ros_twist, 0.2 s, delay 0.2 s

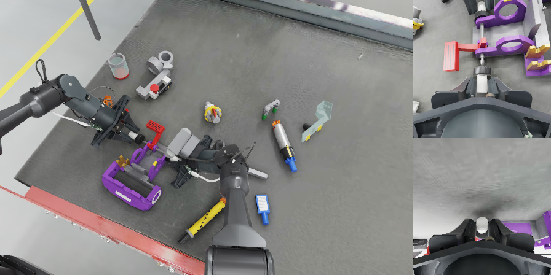R 429 0 23, 12 70 -70, -98 19 1, 17. L 456 158 31, 13 -54 -83, -95 18 -27, 16. Camera 131 -195 760, 46 17 -87, 35 -94 0

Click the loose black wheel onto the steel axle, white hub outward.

right_twist: {linear: {x: 0.000, y: 0.000, z: 0.000}, angular: {x: 0.00, y: 0.00, z: 0.00}}
right_gripper: {position: 0.000}
left_twist: {linear: {x: -0.005, y: -0.027, z: 0.000}, angular: {x: 0.00, y: 0.00, z: 0.00}}
left_gripper: {position: 0.000}
